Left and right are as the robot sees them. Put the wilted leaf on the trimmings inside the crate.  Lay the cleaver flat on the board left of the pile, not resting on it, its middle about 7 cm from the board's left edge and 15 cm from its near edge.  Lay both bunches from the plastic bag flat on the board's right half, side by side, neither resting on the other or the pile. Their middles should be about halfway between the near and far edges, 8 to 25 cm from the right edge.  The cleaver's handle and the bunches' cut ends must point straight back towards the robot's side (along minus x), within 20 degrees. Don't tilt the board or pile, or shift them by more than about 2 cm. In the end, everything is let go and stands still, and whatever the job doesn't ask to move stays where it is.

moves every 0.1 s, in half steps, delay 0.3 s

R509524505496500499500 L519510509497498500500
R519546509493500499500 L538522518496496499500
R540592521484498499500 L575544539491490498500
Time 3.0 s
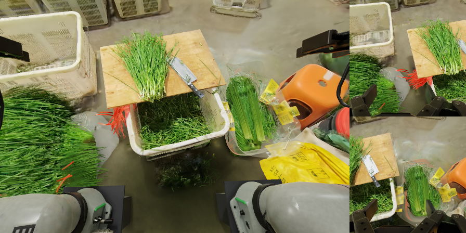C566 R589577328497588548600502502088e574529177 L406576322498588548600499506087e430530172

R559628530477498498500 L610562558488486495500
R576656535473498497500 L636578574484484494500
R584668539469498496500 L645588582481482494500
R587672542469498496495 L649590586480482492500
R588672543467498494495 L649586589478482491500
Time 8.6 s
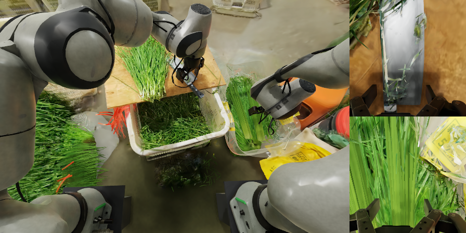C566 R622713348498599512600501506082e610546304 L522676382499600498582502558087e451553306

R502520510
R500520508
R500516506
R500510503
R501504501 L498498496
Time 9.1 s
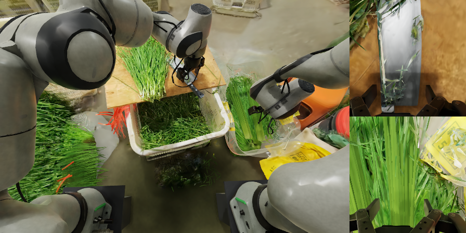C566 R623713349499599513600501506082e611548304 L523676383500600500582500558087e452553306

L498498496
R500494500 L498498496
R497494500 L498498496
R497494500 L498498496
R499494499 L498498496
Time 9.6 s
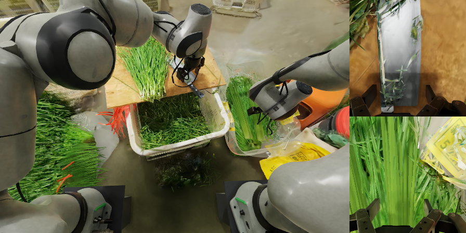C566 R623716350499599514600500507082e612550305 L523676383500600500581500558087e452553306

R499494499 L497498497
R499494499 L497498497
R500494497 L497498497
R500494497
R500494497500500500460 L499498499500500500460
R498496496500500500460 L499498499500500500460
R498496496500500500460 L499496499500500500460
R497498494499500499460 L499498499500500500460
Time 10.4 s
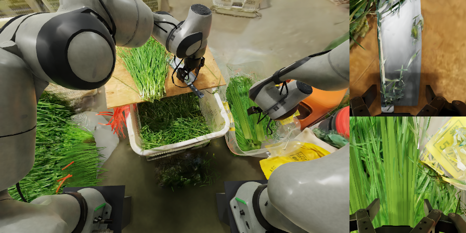C566 R623716350499599514600500506081e612550305 L523676383500600500582500558087e452553306

R500498494499500499460 L500496500500500500460
R498500496499500499460 L500496500500500500460
R498500496499500499460 L500496500500500500460
R498500496499500499460
hold
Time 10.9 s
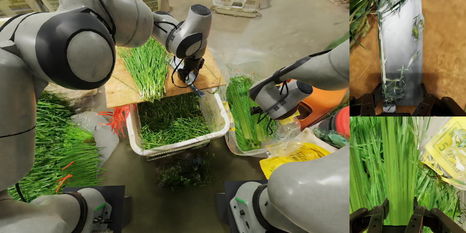C566 R623715350499599514600500506044e612550305 L523676382500600500582500558068e452553306

hold
hold
hold
R503474500 L499470501
R501448501 L500444500
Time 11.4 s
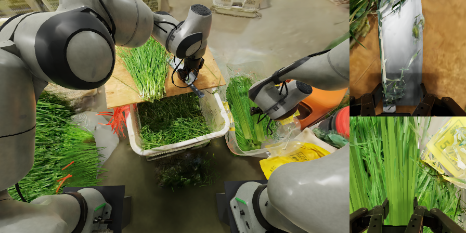C566 R622715350499599513600500506044e611549305 L523676382500600500582500558068e452553305

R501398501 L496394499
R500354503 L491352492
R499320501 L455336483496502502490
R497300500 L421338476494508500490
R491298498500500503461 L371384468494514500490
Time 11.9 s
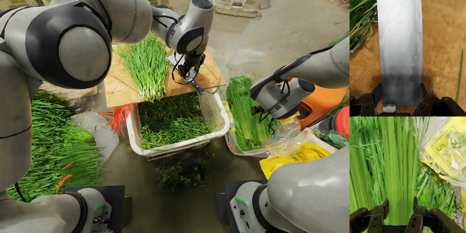C566 R623710350500599513600499506044e608544303 L523668384500600502581499558068e450548303

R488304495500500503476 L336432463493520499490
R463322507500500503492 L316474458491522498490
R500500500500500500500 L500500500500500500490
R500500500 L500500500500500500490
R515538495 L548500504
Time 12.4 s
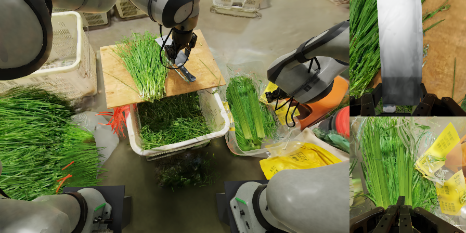C566 R623675351500599513600500506001e594519287 L505643383497600503584501554068e442530295

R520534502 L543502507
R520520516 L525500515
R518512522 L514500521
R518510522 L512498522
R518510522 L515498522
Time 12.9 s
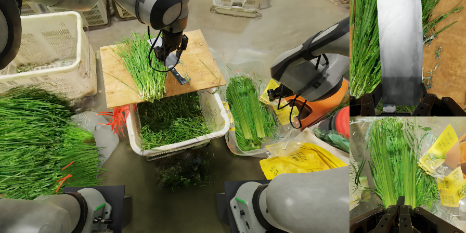C566 R620670348499599512600500505001e590513281 L499643380496600502585502553068e438526291

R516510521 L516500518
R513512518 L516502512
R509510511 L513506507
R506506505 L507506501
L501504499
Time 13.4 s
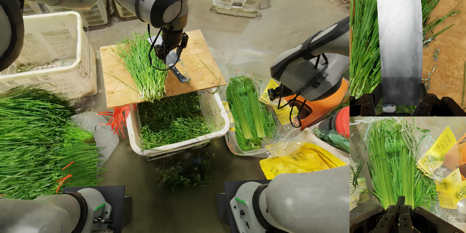C566 R621671350500599513600499505001e590514282 L500642382497600503584501554068e439526292

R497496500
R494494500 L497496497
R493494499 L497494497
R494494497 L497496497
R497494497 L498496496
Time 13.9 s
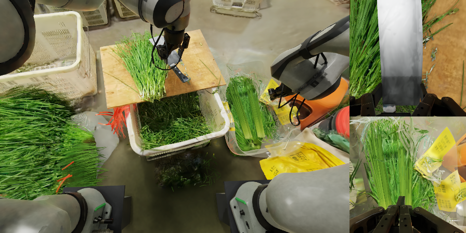C566 R623672351500599513600499506001e591516284 L501644383497600502584501554068e439528293

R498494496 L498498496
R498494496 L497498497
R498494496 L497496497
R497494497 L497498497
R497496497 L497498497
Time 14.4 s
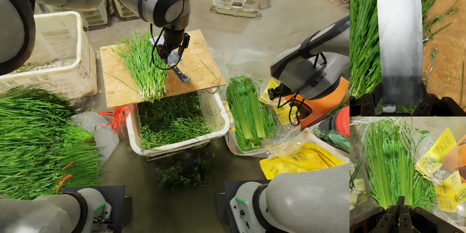C566 R623672352500599513600499506001e591516284 L501643383497600502585501553068e439528293

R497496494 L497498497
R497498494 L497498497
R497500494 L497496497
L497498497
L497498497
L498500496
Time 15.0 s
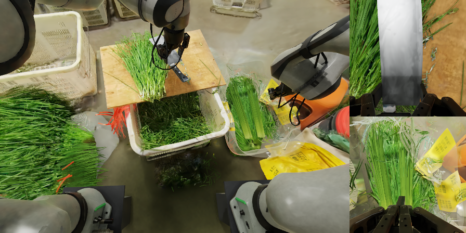C566 R622671351500599514600499506001e591515283 L501643383497600502585501553068e439528293

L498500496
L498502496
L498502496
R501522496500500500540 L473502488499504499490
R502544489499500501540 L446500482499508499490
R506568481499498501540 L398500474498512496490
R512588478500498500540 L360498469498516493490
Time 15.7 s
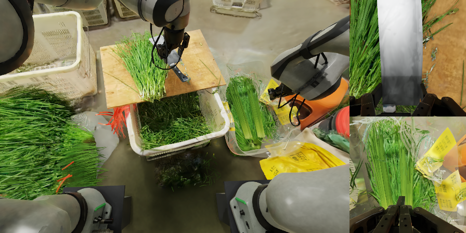C566 R622672351500599514600500506001e592515283 L501643383497600502585502553068e439527293

R512602481500498500540 L332496470500516494490
R512610484499496499537 L319496472501516496490
R508610494497498500523 L322494472503516497490
R507610507500498500510 L331496474506518497490
R506608520 L338504478506518497490
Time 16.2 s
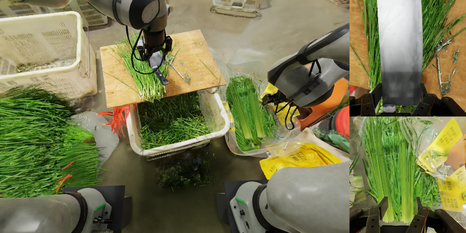C566 R622681347499599514600501507061e597520287 L479644379498600498589502545068e431521287

R504610525 L341512481507518498490
R504612525 L362548487507518498490
R504612525 L382580492506516497490
R505602524 L432608497506512497490
R504590522 L472624507504508498490
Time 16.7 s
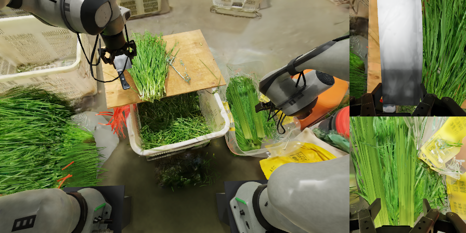C566 R622696345499599513600501507078e606532296 L444645374499600498594502535068e421514279

R504576520 L503618517504506498490
R503566517 L521608525504506498490
R503548514 L524582527
R502536510 L520560532
R502528507 L514544535
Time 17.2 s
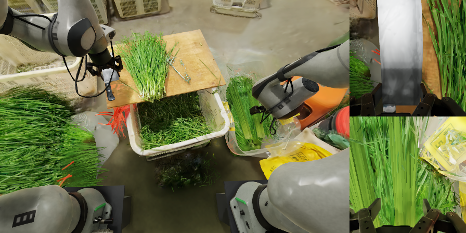C566 R622710348499599513600501506078e610544302 L430661370500600498595500531068e416517283

R503522506 L510536536506500503490
R502522504 L508528535506500503490
R502522504 L510522534506500503490
R501520501 L510518534506500503490
R501518501 L511516532506500503490
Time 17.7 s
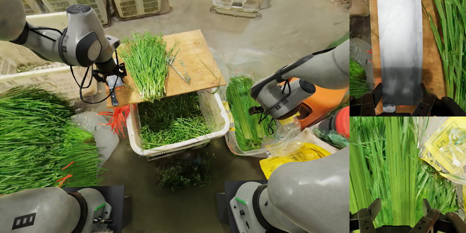C566 R623713349499599513600501506078e611547304 L432670370501600498596500529068e416522288

R499510501 L511516532
R499504501 L511516529
L511516526
R499494501 L508514518
R500494500 L503510511
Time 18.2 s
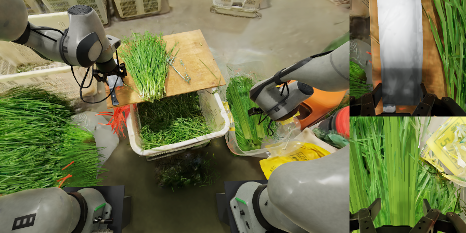C566 R623716349498599514600500508078e613550305 L432671371500600499596500529068e416523289

R501494499 L499504504
R500494497
R500494497 L497494497
R500494497 L498492496
R500494497 L498492496
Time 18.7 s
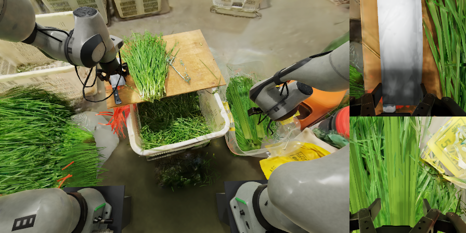C566 R623716349498599514600500508078e613550305 L433674374500600500596500529068e416525292

R500494497 L498492496
R500494497 L498492496
R500496497 L498492496
R498496496 L498494496
R497498494 L500494494
R497498494 L500496494
R498500496 L500498492
L501500490
